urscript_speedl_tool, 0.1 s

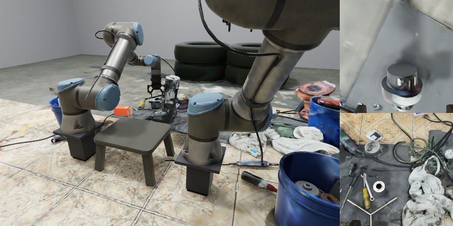R 311 34 983, 18 86 47, 93 0 -36, 87. L -103 538 1531, 3 96 -27, 99 0 11, 78. Camera 620, 0 40 92, 100 0 0

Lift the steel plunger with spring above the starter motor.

speedl(in_tool([0.000, 0.000, 0.000, 0.00, 0.00, 0.00]), a=5) # right
rq_move(1) # right
speedl(in_tool([-0.003, 0.000, 0.014, 0.00, 0.00, 0.00]), a=5) # left
rq_move(27) # left
